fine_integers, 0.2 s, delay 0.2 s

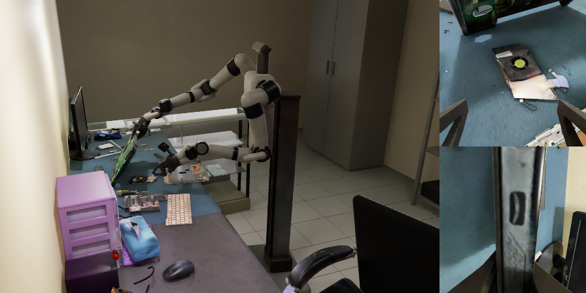R 684 -140 167, 56 11 -82, 82 3 57, 21. L 557 79 82, 77 -39 -50, -44 -90 1, 87. Base. Camera 525 1846 836, -14 -93 -34, -99 15 0
68448,-13987,16657,18439,19689,6874,2079,55733,7899,8164,24708,-5700,14225,8679,0,0,0

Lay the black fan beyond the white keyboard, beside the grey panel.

68543,-14085,16874,18395,19675,6935,348,55886,7545,7312,24870,-5587,14089,8766,0,0,1
